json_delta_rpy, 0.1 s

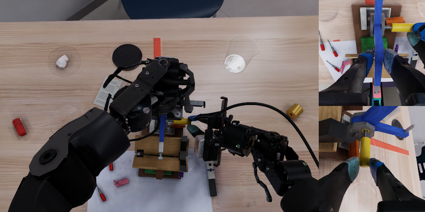R 346 -77 68, 46 75 -48, 76 -6 64, 13. L 346 -12 127, -2 -1 -100, -10 -100 1, 13. Camera 125 2 814, 33 -1 -94, -3 -100 0

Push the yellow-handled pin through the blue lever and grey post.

{"right": {"position": {"x": 1.6, "y": 1.8, "z": 0.7}, "grip": 0.00}}
